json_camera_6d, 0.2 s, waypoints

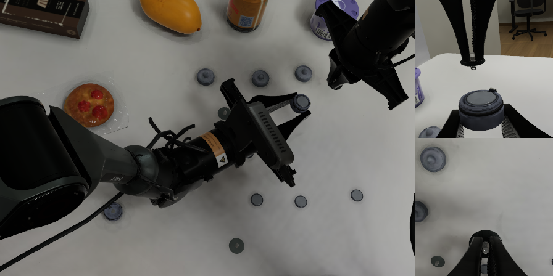R 189 -86 686, -14 33 93, 54 81 -21, 3. L 129 -44 698, 83 -44 34, 52 82 -22, 25. Camera 708, 10 -38 -92
{"right": {"position": [0.189, -0.086, 0.686], "rotation": [0.830, -0.476, 0.292, 0.541, 0.815, -0.209], "gripper": 0.003}, "left": {"position": [0.129, -0.044, 0.698], "rotation": [0.181, -0.361, -0.915, 0.520, 0.825, -0.222], "gripper": 0.025}}

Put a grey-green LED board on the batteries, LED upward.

{"right": {"position": [0.156, -0.072, 0.647], "rotation": [0.825, -0.411, 0.387, 0.514, 0.830, -0.215], "gripper": 0.000}, "left": {"position": [0.129, -0.044, 0.698], "rotation": [0.181, -0.361, -0.915, 0.520, 0.825, -0.222], "gripper": 0.005}}
